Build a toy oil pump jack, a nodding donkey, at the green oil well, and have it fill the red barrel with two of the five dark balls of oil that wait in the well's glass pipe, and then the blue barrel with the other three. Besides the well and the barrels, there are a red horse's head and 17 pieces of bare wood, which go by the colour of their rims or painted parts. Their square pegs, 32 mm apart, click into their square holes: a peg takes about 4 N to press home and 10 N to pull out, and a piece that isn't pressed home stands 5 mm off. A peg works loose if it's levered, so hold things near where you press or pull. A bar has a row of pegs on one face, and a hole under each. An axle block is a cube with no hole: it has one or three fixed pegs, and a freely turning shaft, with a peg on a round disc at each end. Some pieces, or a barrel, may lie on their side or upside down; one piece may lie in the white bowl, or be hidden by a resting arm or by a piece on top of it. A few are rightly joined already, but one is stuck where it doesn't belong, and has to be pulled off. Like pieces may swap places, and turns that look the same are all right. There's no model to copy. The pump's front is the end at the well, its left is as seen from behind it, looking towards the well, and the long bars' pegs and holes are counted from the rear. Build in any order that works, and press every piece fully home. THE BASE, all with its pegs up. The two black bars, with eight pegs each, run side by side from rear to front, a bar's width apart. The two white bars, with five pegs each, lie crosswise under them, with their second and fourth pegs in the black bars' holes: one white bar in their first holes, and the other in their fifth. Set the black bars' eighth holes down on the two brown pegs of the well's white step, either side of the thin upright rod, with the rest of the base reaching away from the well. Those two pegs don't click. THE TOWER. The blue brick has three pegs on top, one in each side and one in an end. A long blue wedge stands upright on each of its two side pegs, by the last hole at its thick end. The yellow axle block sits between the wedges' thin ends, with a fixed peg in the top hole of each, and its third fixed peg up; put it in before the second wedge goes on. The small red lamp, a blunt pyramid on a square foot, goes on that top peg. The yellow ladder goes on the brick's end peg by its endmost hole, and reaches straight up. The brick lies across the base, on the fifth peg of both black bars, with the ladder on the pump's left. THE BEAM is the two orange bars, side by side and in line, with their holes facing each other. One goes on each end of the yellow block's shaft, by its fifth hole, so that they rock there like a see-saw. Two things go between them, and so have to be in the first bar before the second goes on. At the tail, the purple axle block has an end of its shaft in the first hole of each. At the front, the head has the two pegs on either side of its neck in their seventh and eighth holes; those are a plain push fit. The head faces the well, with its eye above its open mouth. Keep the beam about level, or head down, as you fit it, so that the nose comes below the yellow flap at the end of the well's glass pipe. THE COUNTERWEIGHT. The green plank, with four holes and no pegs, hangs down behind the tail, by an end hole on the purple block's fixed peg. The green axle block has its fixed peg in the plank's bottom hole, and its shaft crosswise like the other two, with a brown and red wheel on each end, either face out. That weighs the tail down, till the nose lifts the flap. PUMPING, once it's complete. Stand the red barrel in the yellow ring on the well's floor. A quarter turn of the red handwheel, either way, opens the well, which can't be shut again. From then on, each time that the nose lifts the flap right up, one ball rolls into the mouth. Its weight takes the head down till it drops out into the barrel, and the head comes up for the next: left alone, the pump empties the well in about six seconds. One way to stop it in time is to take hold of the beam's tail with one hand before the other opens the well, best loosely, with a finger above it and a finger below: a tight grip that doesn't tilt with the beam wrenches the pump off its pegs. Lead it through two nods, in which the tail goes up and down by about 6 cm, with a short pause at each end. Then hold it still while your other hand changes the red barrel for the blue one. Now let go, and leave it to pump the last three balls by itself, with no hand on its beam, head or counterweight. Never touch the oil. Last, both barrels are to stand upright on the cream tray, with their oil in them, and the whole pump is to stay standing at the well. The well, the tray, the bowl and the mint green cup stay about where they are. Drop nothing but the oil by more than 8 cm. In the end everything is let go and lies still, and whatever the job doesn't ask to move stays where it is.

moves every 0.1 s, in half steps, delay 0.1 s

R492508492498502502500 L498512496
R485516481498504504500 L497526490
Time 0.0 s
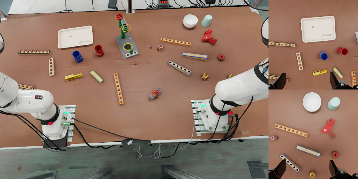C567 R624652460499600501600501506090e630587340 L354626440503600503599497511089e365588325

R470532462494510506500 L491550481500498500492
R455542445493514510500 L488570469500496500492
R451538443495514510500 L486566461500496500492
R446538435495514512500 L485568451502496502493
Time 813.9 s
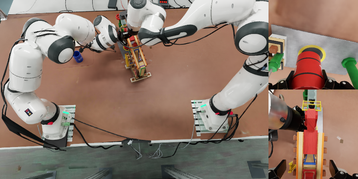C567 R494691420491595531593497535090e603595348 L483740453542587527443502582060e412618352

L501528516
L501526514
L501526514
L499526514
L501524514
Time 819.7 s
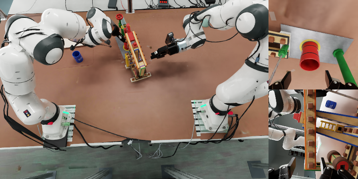C567 R525707397406511468503597524056e618598362 L477724451541587529443500582073e407607344

R495508512499496520500
R497510512499494522500
R495506514499496518500
R493504518499498516500
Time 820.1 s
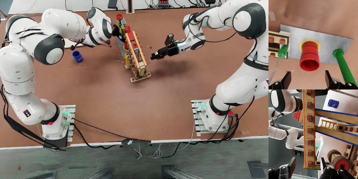C567 R525708396406506467498597523056e618600366 L477724451541587529443500582073e407608344

R491500518501498514500
R491496516503498512500
R491494514503498512500
R491494514503498512500
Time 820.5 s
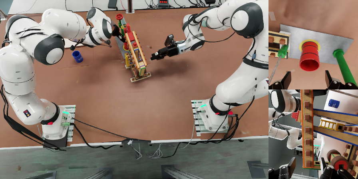C567 R525709397406504466497598522056e618602368 L477724451541587529443500582073e407608344

R491498512501498510500
R493502510500498506500
R496504506
R496500500
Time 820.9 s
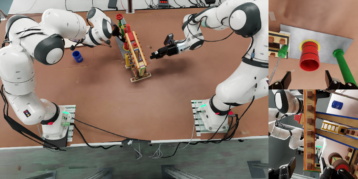C567 R525709398406501466493597523056e618604371 L477724451541587529443500582073e407608344

R496496498
R498494496
R500494496
R502496498
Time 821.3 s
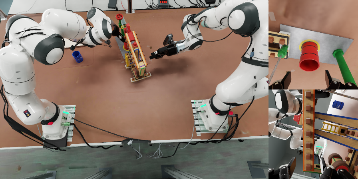C567 R524709398406500465491597522056e618605372 L477724451541587529443500582073e407608344

R502496498
R502496498
R502496498
R502496498
R502496498
R496496496
R490498493
R475498487
R463500484
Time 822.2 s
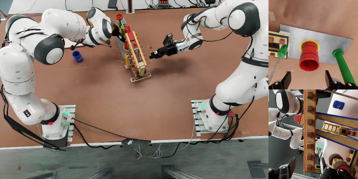C567 R523708398406500465491597523056e618605372 L477724451541587529443500582073e407608344

R453502483500504498500
R449504487
R452506491500506496500
R458506494500506496500
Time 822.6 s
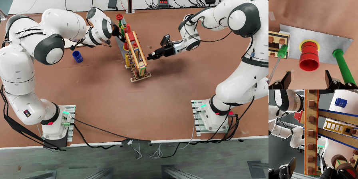C567 R519708395407499463490597523056e616605371 L477724451541587529443500582073e407608344

R462506498500506498500
R466504500500508498500
R468506502500508498500
R468506502500508498500
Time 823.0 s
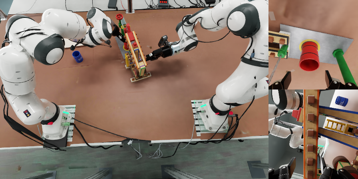C567 R515708393407500463491597523056e615604371 L477724451541587529443500582073e407608344

R468506502500506498500
R470506502500506498500
R474506504500506498500
R477506509500508498484
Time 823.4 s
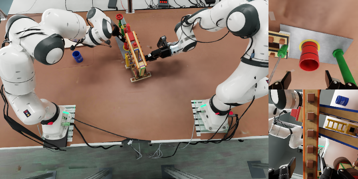C567 R513708392407500463491597523056e614604371 L477724451541587529443500582073e407608344

R479506511500508498484
R481506511500508498485
R486506505
R490504503
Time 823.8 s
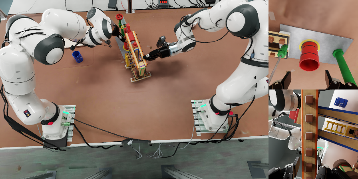C567 R511708393406500465492597522041e613604370 L477724451541587529443500582073e407608344

R496504502
R502502504
R504502504
R504500504
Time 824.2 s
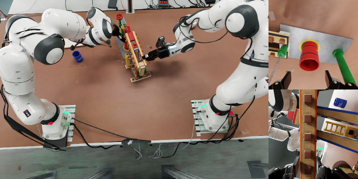C567 R510708393406501466493597523041e613604370 L477724451541587529443500582073e407608344

hold
hold
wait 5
L496492496502504502500
L490482491504508504500
